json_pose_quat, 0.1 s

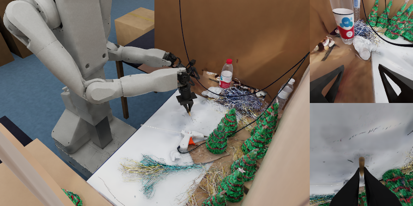R 616 184 40, 29 -6 -95, 70 70 17, 11. L 535 422 59, 90 4 -42, 9 -99 10, 89. Base. Camera 959 -627 930, -41 59 -70, 82 58 0
{"right": {"position": [0.616, 0.184, 0.040], "rotation": [0.149, 0.387, 0.909, 0.029], "gripper": 0.011}, "left": {"position": [0.535, 0.422, 0.059], "rotation": [0.017, 0.841, 0.063, 0.536], "gripper": 0.089}, "base": [0.000, 0.000, 0.000]}

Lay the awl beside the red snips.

{"right": {"position": [0.620, 0.192, 0.081], "rotation": [0.156, 0.388, 0.906, 0.058], "gripper": 0.000}, "left": {"position": [0.535, 0.421, 0.059], "rotation": [0.017, 0.841, 0.063, 0.537], "gripper": 0.090}}
